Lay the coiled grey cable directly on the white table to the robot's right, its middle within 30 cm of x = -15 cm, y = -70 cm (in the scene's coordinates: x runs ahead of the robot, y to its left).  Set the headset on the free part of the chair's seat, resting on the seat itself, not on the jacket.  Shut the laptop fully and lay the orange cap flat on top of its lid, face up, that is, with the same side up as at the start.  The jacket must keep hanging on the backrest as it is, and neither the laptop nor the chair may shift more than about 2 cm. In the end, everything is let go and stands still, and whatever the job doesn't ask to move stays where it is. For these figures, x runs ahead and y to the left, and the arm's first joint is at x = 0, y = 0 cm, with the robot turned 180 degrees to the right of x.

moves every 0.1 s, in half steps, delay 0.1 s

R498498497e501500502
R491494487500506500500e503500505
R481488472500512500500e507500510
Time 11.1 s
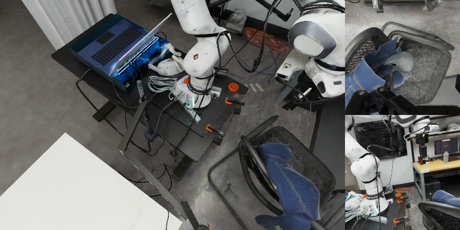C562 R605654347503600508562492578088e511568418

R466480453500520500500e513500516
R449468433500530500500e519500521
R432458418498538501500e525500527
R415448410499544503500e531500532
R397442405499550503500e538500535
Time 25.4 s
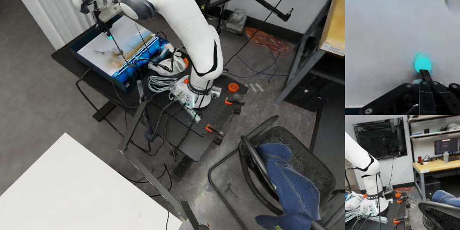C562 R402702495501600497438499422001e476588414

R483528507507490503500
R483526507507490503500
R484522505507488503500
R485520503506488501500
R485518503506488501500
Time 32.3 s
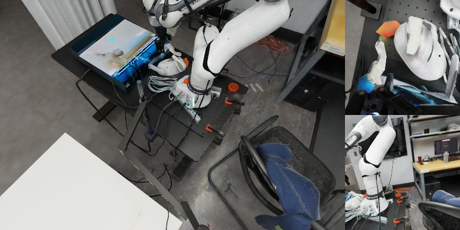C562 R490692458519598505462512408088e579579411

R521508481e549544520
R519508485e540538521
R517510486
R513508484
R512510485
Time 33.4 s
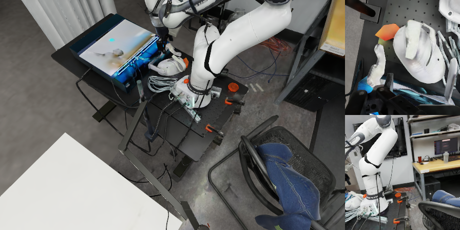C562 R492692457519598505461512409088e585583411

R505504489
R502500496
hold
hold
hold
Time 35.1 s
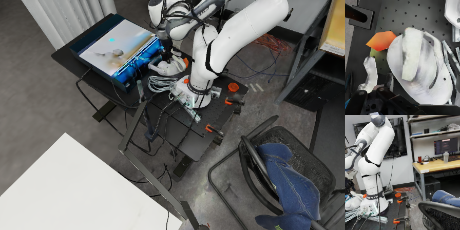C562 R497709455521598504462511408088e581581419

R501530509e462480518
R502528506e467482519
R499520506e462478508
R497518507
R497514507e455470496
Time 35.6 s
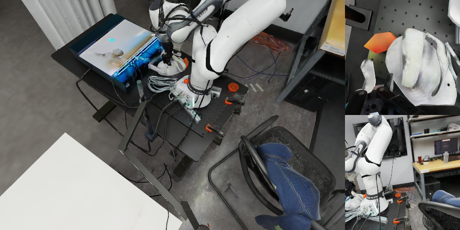C562 R498713455521598504462512408088e577579421

R500518507
R502518506
R502514506
R502510506
R499508506
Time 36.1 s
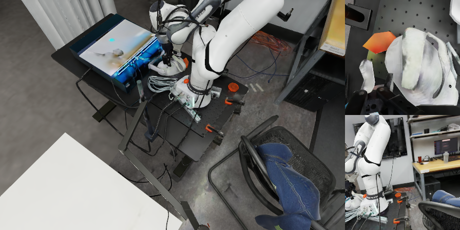C562 R498715456521598504462512408088e573577421

R499506506
R497506507
R497506507
R497506507
R497504507
R497504507
R499504506
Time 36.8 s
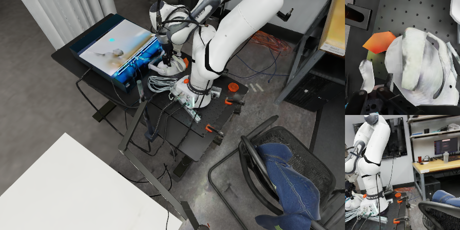C562 R498715456521598504462512408088e573577421

R499504506
R499502506
R499502506
R499502506
R499502506
R499502506
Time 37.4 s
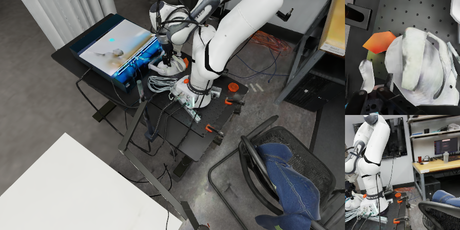C562 R498716456521598504462512408088e572576421

R501502504
R502502503
R502500503
R502500503
R502498503
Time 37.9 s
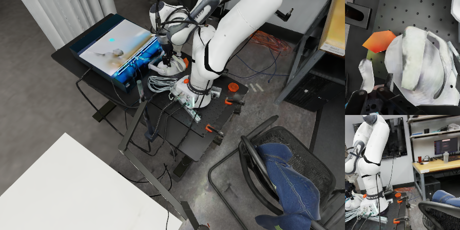C562 R498716456521598504462512408088e571575421

R502498503
R501498504500502500460
R501498504500502500460
R501498504500502500460
R501498504500502500460
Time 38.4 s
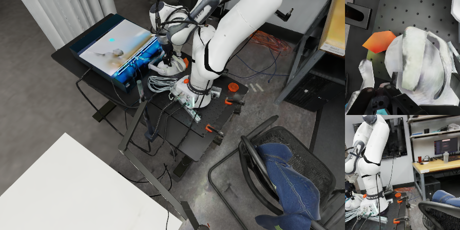C562 R498716456521598504462512408071e571575421

R501498504500502500460
R501498502500500500460
R500498500500500500460
R500498500500500500460
hold
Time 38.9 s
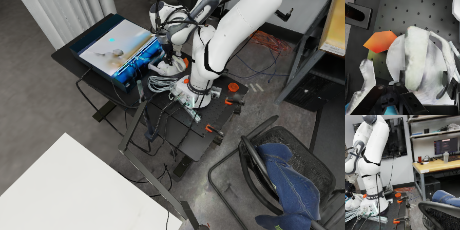C562 R498716456521598504462512408057e571576420

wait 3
R500452500
R500408500
R499366498
R492338498
R481328493496496508490e640610473
R474324486496494508490e612600496
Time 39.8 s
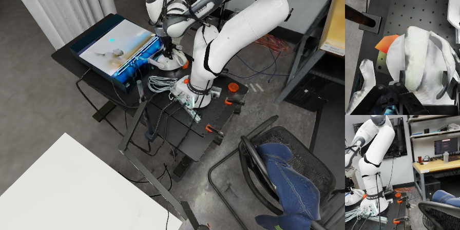C562 R498701457525597506461516409057e581580414

R462330475496492508490
R449334466494490506490
R438340460495486503490
R430346460496486501490
R425348458494486499490
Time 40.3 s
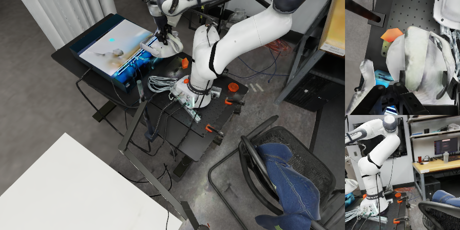C562 R491674454520598506462514409057e591590414

R425350458495488496490
R425350456496490493490
R425350451496490493490
R428350442497486492490
R433350434497484492490
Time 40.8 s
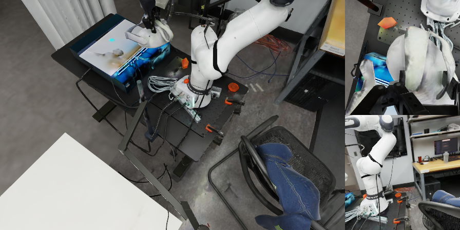C562 R478650447518598507468512406057e584584420

R441352424497480492490
R448352417497478492490
R454354408496474493490
R459354405497470495490
R461356401497468495490
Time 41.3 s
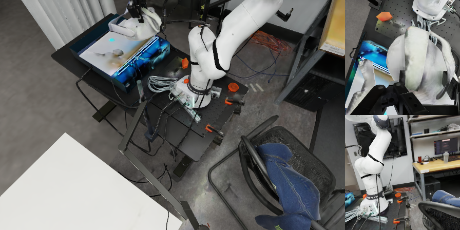C562 R467628434518598510478514403057e572577422

R466356400496466493490
R466356400496466493490
R465358399496466493490
R465358399496466493490
R465356399496466493490
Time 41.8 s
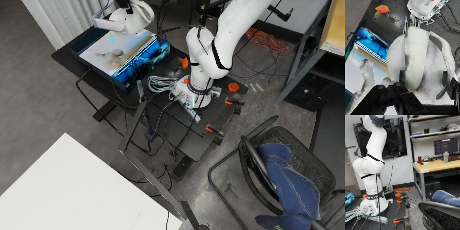C562 R460608419516598513493514401057e563572421

R475390426496474493490
R485424452496482493490
R496454476496488493490
R507470488496490493490
R511474491494492494490
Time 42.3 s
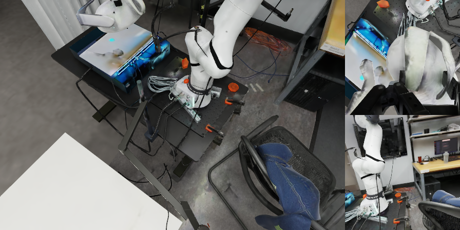C562 R454594407515598515505515401057e551567416

R513476491495492496490
R513476491495492496490
R513476491495492496490
R513476491495492496490
R513476491495494496490
R513476491495494496490
R512476490495494496490
R511476491495494496490
R511478491493494497490
R511478491493494497490
R511478491493494497490
R511478491493494497490
R511478488495492496490e492498503
R508480480496488498490e491498504
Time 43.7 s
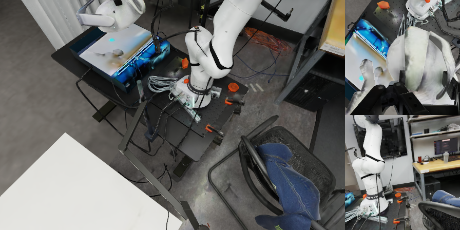C562 R455593407516598515506514401057e551567416

R503488465496484498490e487498509
R500494445498478497490e483498511
R499500426498472497490e478498517
R501502411499466498490e473498520
R506502393499460498490e469498523
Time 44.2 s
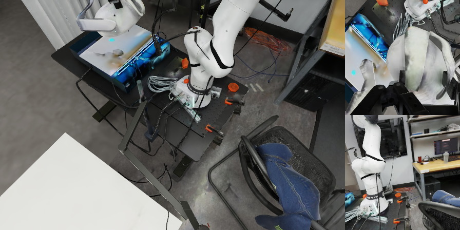C562 R455592399515598515517513402057e549567417

R512504380499456498490e465500523
R520504367499452498490e460500524
R531506358497448499490e456500524
R543508347497444499490e452500522
R559510342498440501490e448500520
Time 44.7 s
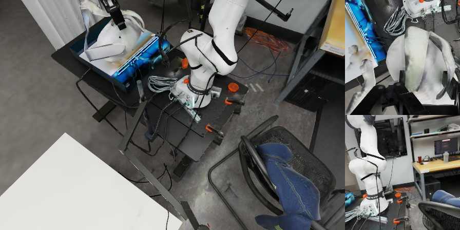C562 R458593376511597520545513412057e542566421

R574512336497436502490e444500517
R591512337497434502490e441502512
R609514342496434501490e441502508
R626516350496432501490e440502504
R645518359496432501490e438502497
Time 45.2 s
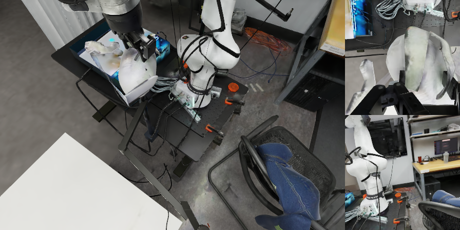C562 R475594345502597523578513439057e532566422

R659520371496430501490e440502492
R673522388496430501490e442502488
R683522406496432501490e444502484
R688522426496434501490e446504480
R692522446496434501490e450504475
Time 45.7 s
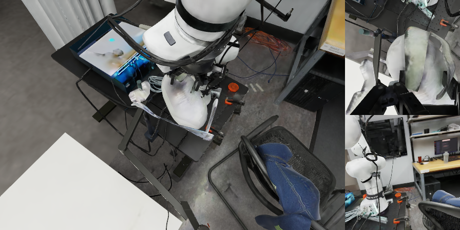C562 R506597322492597522597513481057e523566418

R691522463496436498490e452504471
R688522480496438498490e457504468
R680520497496440498490e462504468
R672520511496444498490e466504467
R661518523496448498490e471504467
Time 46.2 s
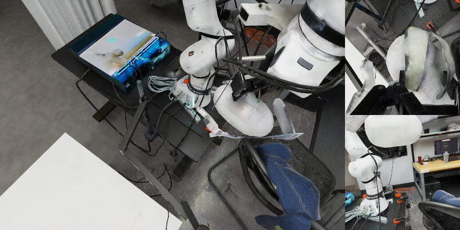C562 R543599316484597517596512524057e517566411

R647518530496452498490e475504469
R631518536496458498490e479504471
R613516538496462498490e481504474
R595514536496468498490e482504476
R576514532496474498490e482504480
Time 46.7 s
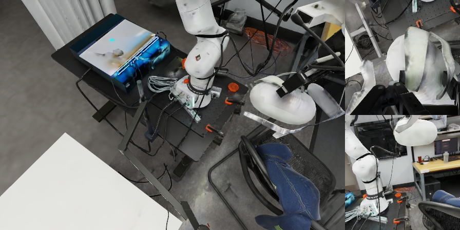C562 R568601322480597511586512550057e515565405

R557512525496482498490e484504487
R537510516496488498490e485504491
R519510507496494498490e486504497
R508508502
R503508498
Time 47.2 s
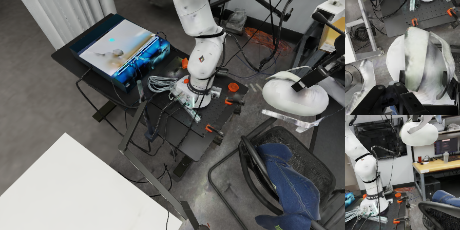C562 R579602327478597509578512562057e514565402

R503508498
R503508498
R504508499
R503506501
R499504503
R497502502
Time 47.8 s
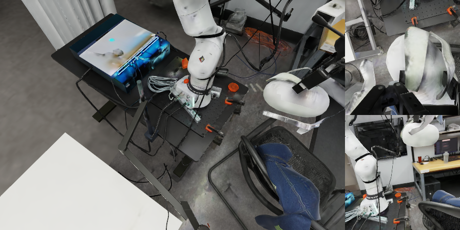C562 R580603327479597508578511562057e514565402

R497500502
R497500502
R497500502
R497500502
R497500502
R497500502
R496502501
R496502498
hold
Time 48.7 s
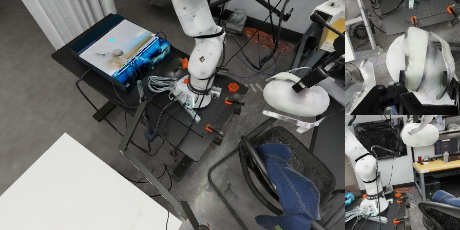C562 R579603327480598507578511561057e513566402

hold
hold
R527512504498496501490
R554522513498494501490
R577532519499490503490
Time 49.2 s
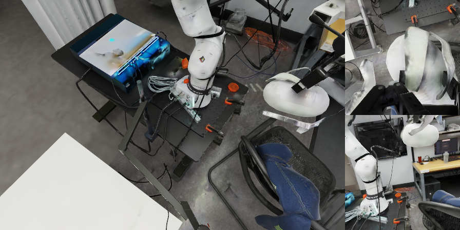C562 R580604327480598507578512562057e513566402

R571530518499492503490
R578532520502490503490
R583532520503490501490
R590534524504490499490
R578528523506492498490
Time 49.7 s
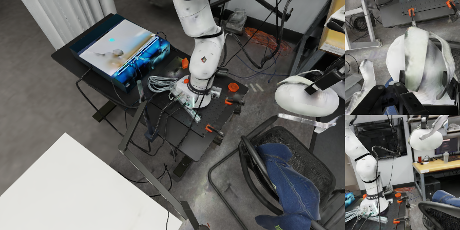C562 R593609330479598502573514567057e517565400

R579530525507492500490
R583532524507492500490
R591534526506492498490
R579528522504494499490
R581528521504492499490
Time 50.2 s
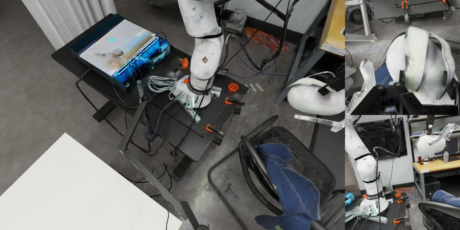C562 R607615333478598501568514572057e523564398

R584528522507492500490
R592530523507490500490
R580522519507492500490
R583524517507492500490
R586528518507492500490
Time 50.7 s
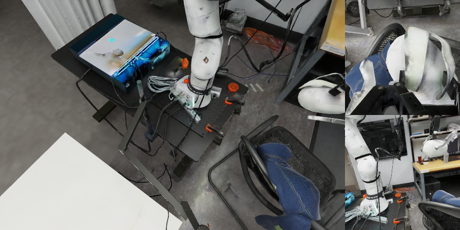C562 R620622337478598499563515576057e531564396

R594532519507490500490
R580528517507492500490
R582534515507492500490
R581540514507490500490
R586546515507490500490
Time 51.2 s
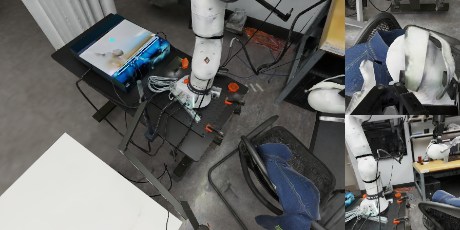C562 R632628340478598498559515580057e539564395

R573538512507490500490
R571546510507490500490
R572552508508490502490
R576560510508488502490
R565550508508490502490
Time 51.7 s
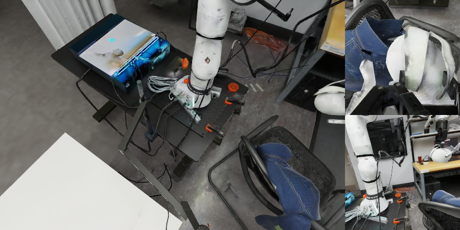C562 R645637343479598496554515583057e549565394

R564556506508488502490
R563562504510488501490
R564570503510486501490
R554560503510488501490
R552566502510488501490
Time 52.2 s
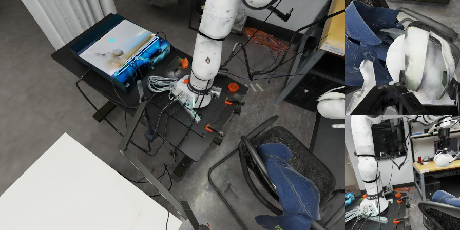C562 R656649345478597495549516586057e559568393

R552572502510488501490
R553580501510488501490
R545568499510490501490
R545572499508490502490
R545576499508490502490
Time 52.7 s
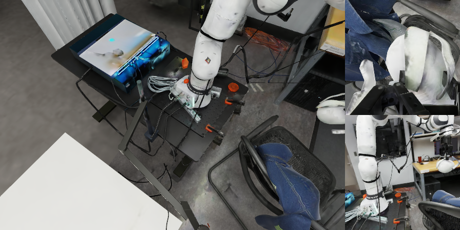C562 R663661345479597493545516588057e566571392

R548582500510490501490
R540570500510490501490
R542574499510490501490
R543578496510490501490
R547584498510490501490
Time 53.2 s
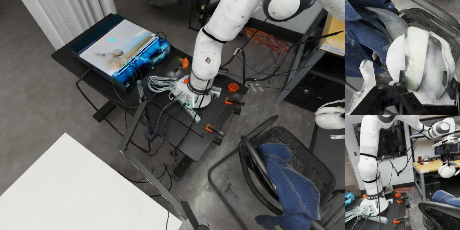C562 R670675345479597492540516590057e575576391

R538572496510492501490
R537578497509492503490
R536582496509492503490
R538592496511490502490
R533578495511492502490
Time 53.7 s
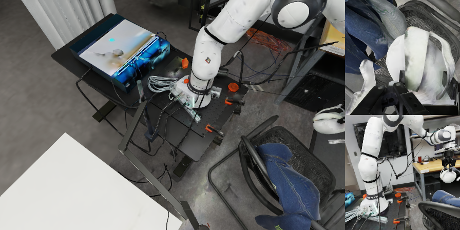C562 R676689346479597491535516592057e583582389

R529584493511492502490
R528586491511492502490
R528594491511492502490
R523582492511494502490
R521588491511494502490
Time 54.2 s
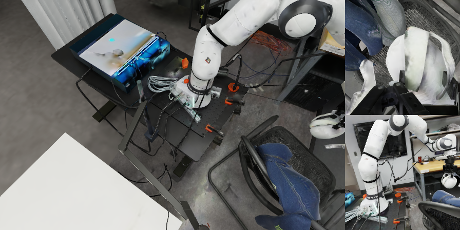C562 R681703346479597490531516594057e590589388

R519592490511494502490
R518598488511494502490
R514584488513496501490
R510590486514496503490
R507594486514496503490
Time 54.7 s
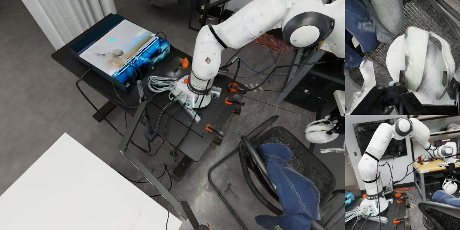C562 R684718345478597489527517595057e597597387

R506602484514496503490
R503586486512498504490
R501592487512498504490
R501594487512498504490
R500602486514498503490
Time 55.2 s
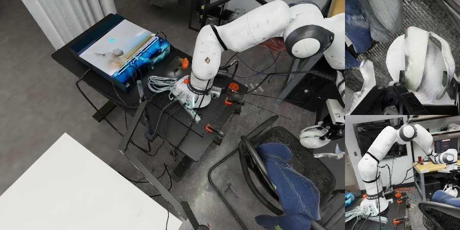C562 R685733344477597489525516596057e602606385

R498588487514498503490
R497594485514498503490
R497598485514498503490
R497606485514498503490
R496592486514498503490
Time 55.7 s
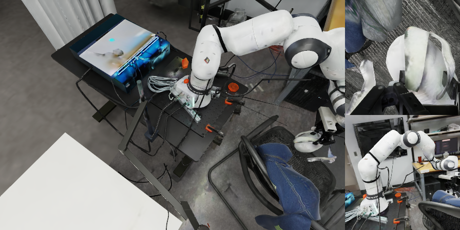C562 R685747343476597490522516596057e607616383

R496596486514500503490
R496600486514500503490
R496606486514498503490
R495592489513500501490
R495598489511500502490
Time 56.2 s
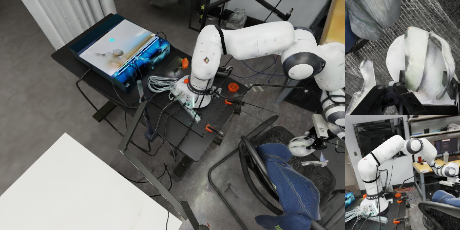C562 R685761342475596490520515597057e609627381

R493602490511500502490
R493608490511500502490
R493594490513500501490
R493594490513500501490
R493586490513502501490
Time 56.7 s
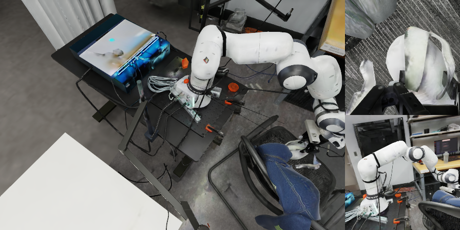C562 R685778341475596490519515597057e611641380

R493580490513502501490
R492572491511502502490
R490564492511502502490
R487554494512502504490
R484546494512504504490
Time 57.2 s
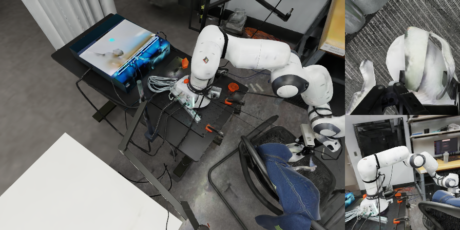C562 R687788341476596490518515597057e611653379

R481540493512504504490
R480534494513504506490
R478534495513504506490
R476534497513504506490
R474534498513504506490
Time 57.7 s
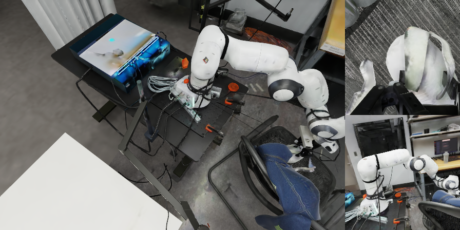C562 R688793340477597490518515597057e610658379

R474528498513504506490
R473522499513504508490
R470522498513504508490
R470522498513504508490
R470522498513504506490
